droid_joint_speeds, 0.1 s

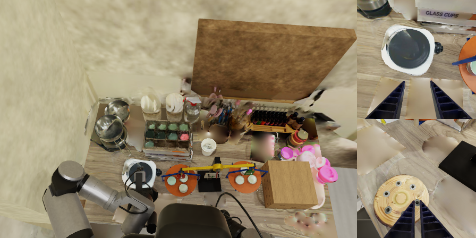R joints -16 -67 72 -116 35 19 -16, 246 -127 21, 50 59 -64, 76 -65 0, 11. L joints -76 54 -100 -140 25 91 -35, 311 154 132, 57 8 -82, 14 -99 0, 46. Camera 31 14 1301, 48 1 -88, 7 -100 2

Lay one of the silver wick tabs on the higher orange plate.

[-0.06, -0.28, 0.05, -0.37, -0.20, 0.12, -0.04, 0.95, 0.00, 0.00, 0.00, 0.00, 0.00, 0.00, 0.00, 0.56]
